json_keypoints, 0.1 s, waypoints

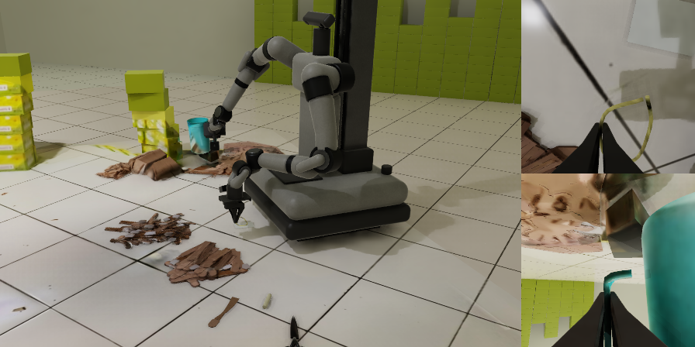R 180 -693 167, -27 -72 -64, 94 -33 -3, 5. L 323 41 68, 0 0 -100, -100 -7 0, 3. Camera 848 1689 876, -33 -88 -34, -94 35 0
{"right": {"points": [212.2, -605.9, 243.1, 168.0, -688.5, 167.1, 191.6, -696.6, 166.4]}, "left": {"points": [323.9, 41.4, 187.9, 312.2, 40.4, 67.9, 334.8, 41.9, 67.8]}}

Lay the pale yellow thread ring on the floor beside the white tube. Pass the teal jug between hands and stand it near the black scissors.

{"right": {"points": [213.5, -608.4, 246.5, 169.3, -690.9, 170.7, 188.0, -697.9, 170.0]}, "left": {"points": [325.4, 41.4, 190.0, 314.9, 40.4, 70.1, 334.9, 41.6, 70.0]}}
